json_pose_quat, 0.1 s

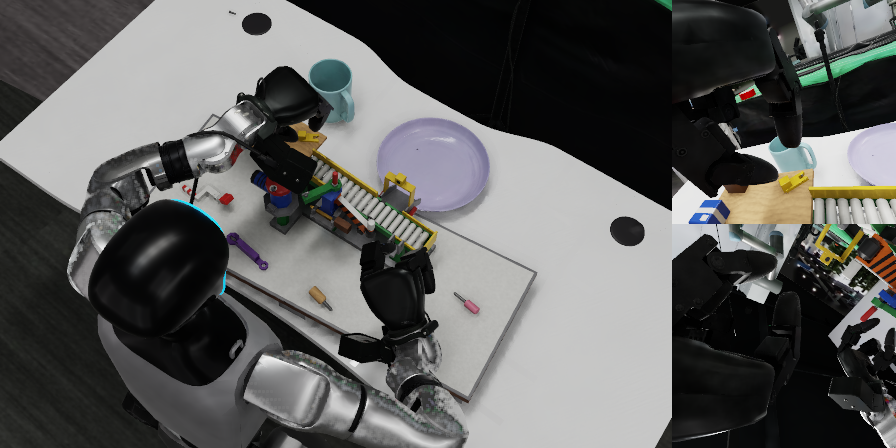R 306 -107 184, 88 28 -39, -2 83 55, 21, tips -9 69 131, -7 100 128, -48 45 62. L 404 125 205, 28 10 -95, -85 49 -20, 22, tips 6 -74 130, 7 -99 129, -40 -46 63. Camera -286 -384 1383, 42 27 -86, 55 -84 0
{"right": {"position": [0.306, -0.107, 0.184], "rotation": [0.489, 0.141, 0.823, 0.253], "gripper": 0.021, "thumb": [-0.009, 0.069, 0.131], "index": [-0.007, 0.100, 0.128], "middle": [-0.048, 0.045, 0.062]}, "left": {"position": [0.404, 0.125, 0.205], "rotation": [0.148, -0.505, 0.850, -0.031], "gripper": 0.022, "thumb": [0.006, -0.074, 0.130], "index": [0.007, -0.099, 0.129], "middle": [-0.040, -0.046, 0.063]}}

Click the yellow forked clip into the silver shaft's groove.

{"right": {"gripper": 0.026}, "left": {"position": [0.417, 0.138, 0.201], "rotation": [0.115, -0.587, 0.801, -0.021], "gripper": 0.028, "thumb": [0.006, -0.075, 0.130]}}
